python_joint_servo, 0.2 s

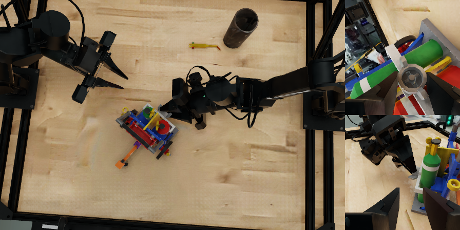R joints 18 70 22 21 34 16, -4 -121 145, 32 87 -38, 94 -35 0, 24. L joints 4 111 39 49 -9 111, 55 -4 72, 21 -90 -39, 34 44 -83, 28. Camera 148 21 756, -12 -1 -99, -7 100 0
right.servo_j([0.306, 1.216, 0.378, 0.368, 0.593, 0.287])
right.gripper.move(0.024)
left.servo_j([0.078, 1.934, 0.676, 0.861, -0.159, 1.942])
left.gripper.move(0.028)

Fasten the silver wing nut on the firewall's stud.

right.servo_j([0.313, 1.254, 0.413, 0.345, 0.588, 0.297])
right.gripper.move(0.032)
left.servo_j([0.078, 1.934, 0.675, 0.862, -0.159, 1.942])
left.gripper.move(0.048)
